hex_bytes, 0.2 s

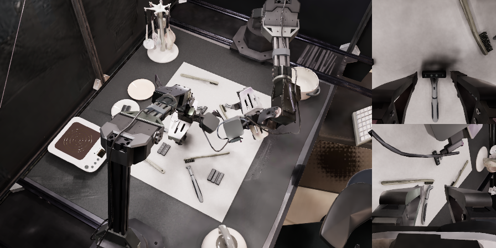R 149 859 625, -43 72 55, -39 -70 61, 28. L -8 970 615, 0 100 2, -38 1 -93, 53. Camera 989, 0 83 56, 100 0 0

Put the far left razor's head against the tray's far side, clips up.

8008008008008008008187FF7F780B7F48037FE09F
